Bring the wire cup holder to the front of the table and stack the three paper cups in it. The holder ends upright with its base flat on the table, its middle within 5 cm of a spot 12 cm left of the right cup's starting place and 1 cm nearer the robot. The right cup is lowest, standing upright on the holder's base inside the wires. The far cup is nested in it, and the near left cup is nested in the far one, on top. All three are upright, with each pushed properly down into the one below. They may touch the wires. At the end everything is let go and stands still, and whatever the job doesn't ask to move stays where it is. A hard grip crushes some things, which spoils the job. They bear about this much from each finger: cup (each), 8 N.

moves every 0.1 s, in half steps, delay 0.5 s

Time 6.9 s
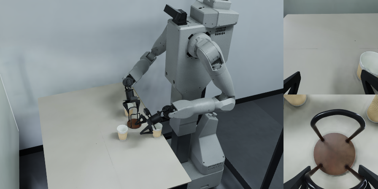C534 R491801647518582446405500468070e527763775 L499784583412536468466501594089e647773643

R489456530500504500500
R474442567500506500500
R456442601502508501500
R453468615504508499500
R461490611504506499500
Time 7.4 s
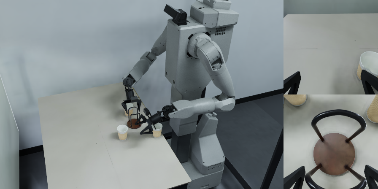C534 R492800647518582445405500467089e527762777 L499784583412536468466501594089e647773643

R479520571
R496542537e524500517
R507544498e520518490
R510542484
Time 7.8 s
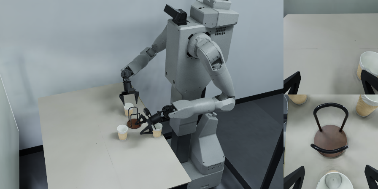C534 R483788663514582444404498473089e528757786 L499784583412536468466501594089e647773643

R505520487
R498504495
R494498500
R494498500
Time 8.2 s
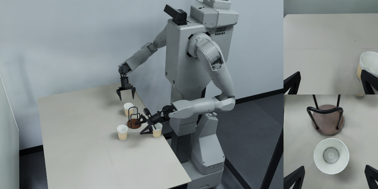C534 R481793672514582445403499474089e530753794 L499784583412536468466501594089e647773643

R496498501
R496498501
R496498501
hold
